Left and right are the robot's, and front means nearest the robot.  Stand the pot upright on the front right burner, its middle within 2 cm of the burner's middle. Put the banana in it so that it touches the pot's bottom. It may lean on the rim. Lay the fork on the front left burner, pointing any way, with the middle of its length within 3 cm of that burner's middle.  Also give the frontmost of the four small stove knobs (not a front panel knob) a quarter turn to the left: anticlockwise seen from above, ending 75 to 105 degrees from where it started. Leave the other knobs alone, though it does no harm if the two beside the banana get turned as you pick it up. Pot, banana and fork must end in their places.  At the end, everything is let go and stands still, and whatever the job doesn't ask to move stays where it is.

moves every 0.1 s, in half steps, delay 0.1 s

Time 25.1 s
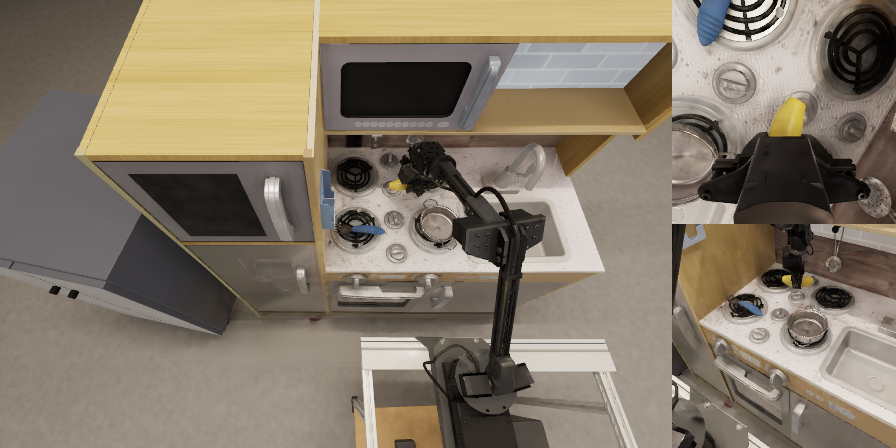C565 R543671358491598518539520410027

R541502455486502515490
R551498457488506516490
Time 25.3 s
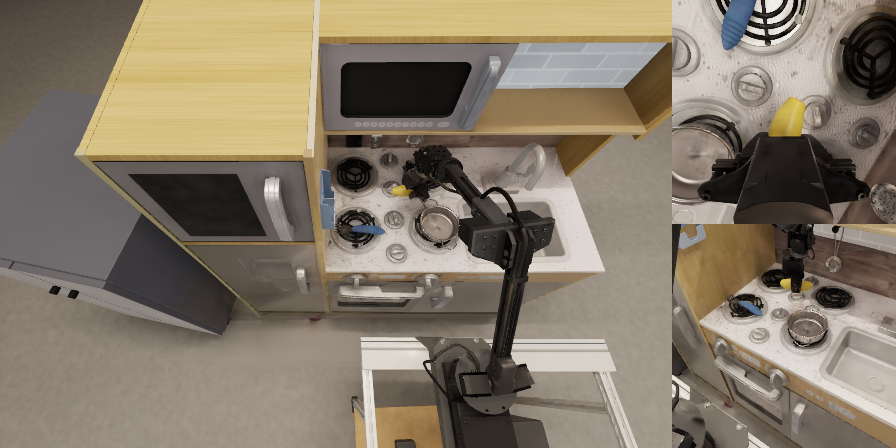C565 R546671353487598513539517410027

R553498451484506518490
R551498450483508515490
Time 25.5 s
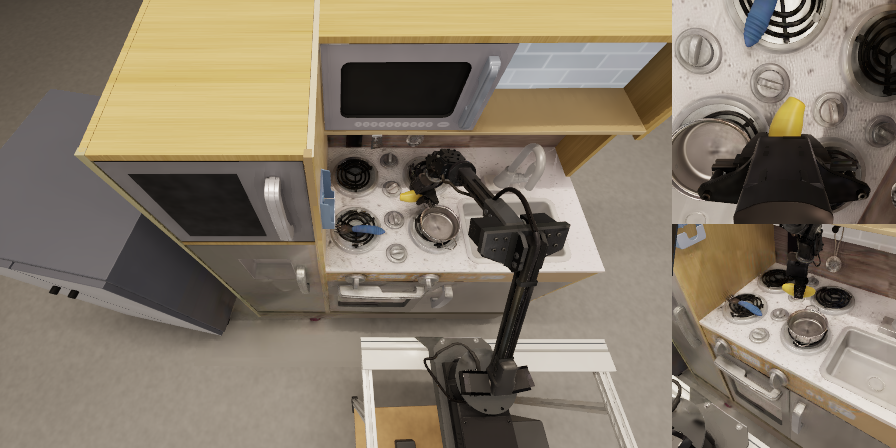C565 R550671348482598507538514409027

R553504451485508516490
R549506450484506518490
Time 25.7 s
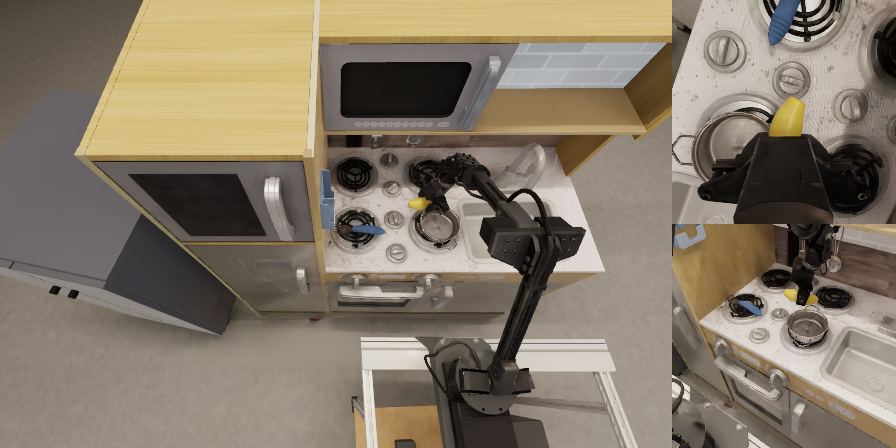C565 R554671343477597501537510408027

R546508458483508515490
R532506476491506511490
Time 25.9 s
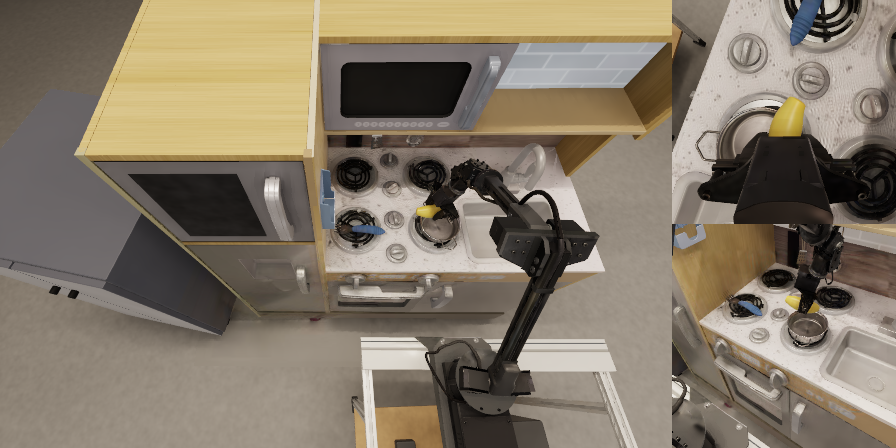C565 R558672338472596495536506407027

R520516487492506509490
R512524489488504511490
